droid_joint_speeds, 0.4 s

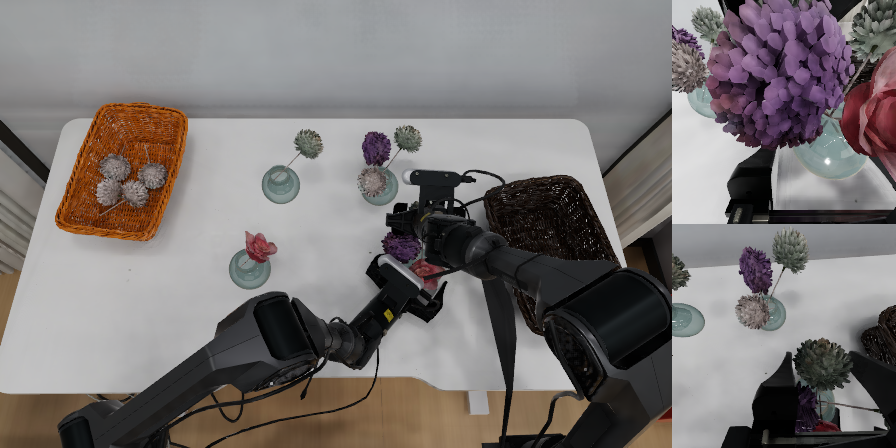R joints 27 108 -55 -64 21 89, 395 -153 126, 58 -3 -82, -5 -100 0, 70. L joints -63 151 -76 -29 -56 12, 327 -159 30, 74 -60 -31, -63 -77 0, 99. Camera 3 5 907, 43 0 -90, 2 -100 1

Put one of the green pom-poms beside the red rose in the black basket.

[0.00, 0.00, -0.01, 0.02, 0.00, -0.02, 0.72, 0.00, 0.01, 0.00, 0.01, -0.03, -0.01, 0.31]
